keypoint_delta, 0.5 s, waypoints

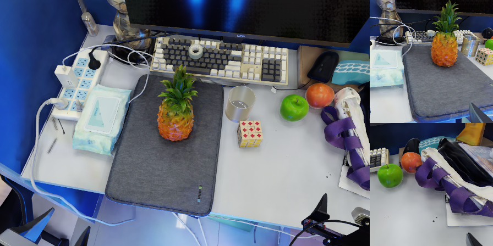R 340 623 128, 34 26 91, 92 11 -37, 88. L -236 598 94, 42 8 90, 90 -11 -41, 88. Camera 764, 0 88 47, 100 0 0

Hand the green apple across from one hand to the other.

R482474669535559482479611420
